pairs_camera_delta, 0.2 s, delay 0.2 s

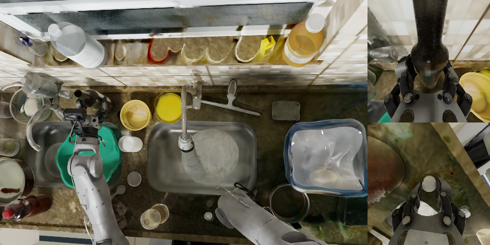R 245 326 1216, 40 32 86, -68 73 5, 34. L -319 -87 1244, 5 -96 26, 99 1 -16, 70. Camera 1290, -16 -9 -98

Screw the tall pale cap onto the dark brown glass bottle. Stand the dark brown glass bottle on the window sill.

R: position x=-25 y=-22 z=-54 rotation rx=+1.6 ry=-1.0 rz=+7.3 grip=-34 | L: position x=+6 y=+15 z=-71 rotation rx=+3.6 ry=-1.7 rz=+4.6 grip=-41
